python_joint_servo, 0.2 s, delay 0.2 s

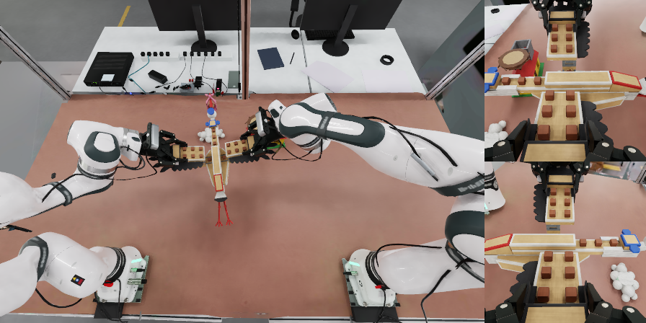R joints 11 7 33 -119 60 144 -102, 432 2 324, -3 74 -67, 99 14 10, 71. L joints -25 -25 2 -153 -68 139 112, 400 242 319, 17 -75 -64, -99 -13 -10, 71. Camera 1 -1 1046, 44 1 -90, 1 -100 -1
right.servo_j([0.188, 0.120, 0.576, -2.071, 1.043, 2.516, -1.785])
right.gripper.move(0.071)
left.servo_j([-0.435, -0.431, 0.031, -2.666, -1.185, 2.427, 1.952])
left.gripper.move(0.071)

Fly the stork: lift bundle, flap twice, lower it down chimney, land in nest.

right.servo_j([0.153, -0.091, 0.493, -2.195, 0.975, 2.375, -1.730])
right.gripper.move(0.031)
left.servo_j([-0.470, -0.393, -0.152, -2.562, -1.103, 2.539, 1.681])
left.gripper.move(0.031)
